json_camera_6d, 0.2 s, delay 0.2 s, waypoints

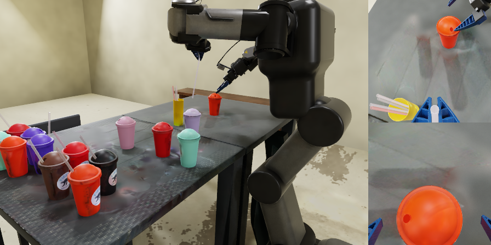R 212 -200 1638, -66 67 34, 19 -30 94, 100. L 77 -319 1322, 14 45 88, 95 19 -25, 5. Camera 459, 1 -95 -30
{"right": {"position": [0.212, -0.200, 1.638], "rotation": [-0.728, -0.682, -0.070, 0.188, -0.297, 0.936], "gripper": 0.100}, "left": {"position": [0.077, -0.319, 1.322], "rotation": [0.285, -0.874, 0.394, 0.948, 0.195, -0.252], "gripper": 0.005}}

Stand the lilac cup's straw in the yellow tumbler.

{"right": {"position": [0.212, -0.199, 1.638], "rotation": [-0.729, -0.680, -0.073, 0.184, -0.298, 0.937], "gripper": 0.101}, "left": {"position": [-0.004, -0.337, 1.375], "rotation": [0.033, -0.944, 0.328, 0.996, 0.003, -0.090], "gripper": 0.000}}
